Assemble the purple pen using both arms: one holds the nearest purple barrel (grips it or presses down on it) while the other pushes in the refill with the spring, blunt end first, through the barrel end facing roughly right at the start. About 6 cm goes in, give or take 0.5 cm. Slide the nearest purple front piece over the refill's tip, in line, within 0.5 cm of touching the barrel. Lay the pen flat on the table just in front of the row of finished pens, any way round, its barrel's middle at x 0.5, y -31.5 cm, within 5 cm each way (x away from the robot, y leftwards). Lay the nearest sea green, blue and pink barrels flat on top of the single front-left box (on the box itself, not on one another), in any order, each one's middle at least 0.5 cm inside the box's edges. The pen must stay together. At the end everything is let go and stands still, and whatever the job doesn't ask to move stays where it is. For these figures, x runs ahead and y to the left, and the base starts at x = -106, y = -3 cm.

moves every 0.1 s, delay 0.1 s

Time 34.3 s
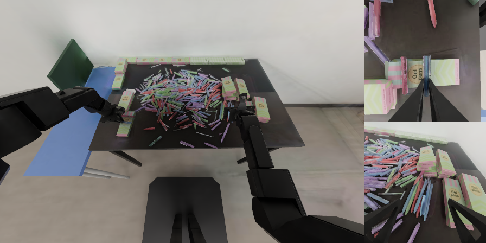C560 R576632347510556582599486497099e580606230 L416648333535594496492499400010e397550283

L499504504
L499505503
L499502502
L499499502
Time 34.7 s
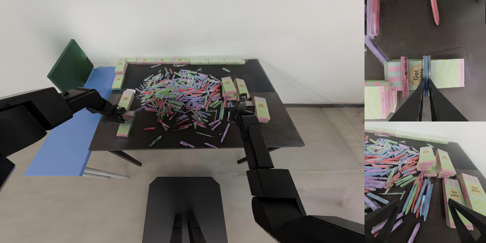C560 R576632347510556582599486497099e580606230 L416649334534594497492500400010e398551284

L499498502
L499498502
L500498502
L500498502
L500497502
L500497502
L500497503500500500525
L500497503500500500525
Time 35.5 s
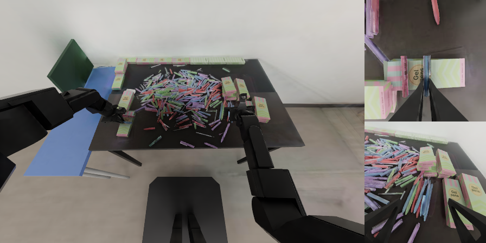C560 R576632347510556582599486497099e580606230 L415649334534594497492500400016e398551284

L500498503500500500517
L501498502
L500497502
L501497503
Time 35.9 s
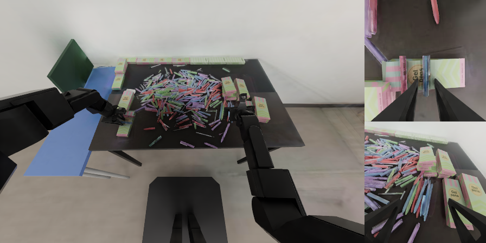C560 R576632347510556582599486497099e580606230 L415650333534594496492499400033e397550284

L501497503
L502482502
L503468500
L515463496503495498500
L521466492504489499500
L523479487503493497500
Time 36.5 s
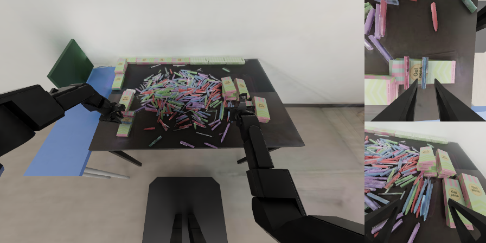C560 R576632347510556582599486497099e580606230 L419639333532595501503500400033e392549277

L524493477501492497500
L526491479501486499500
L519491482502491499500
L522492479501492498500
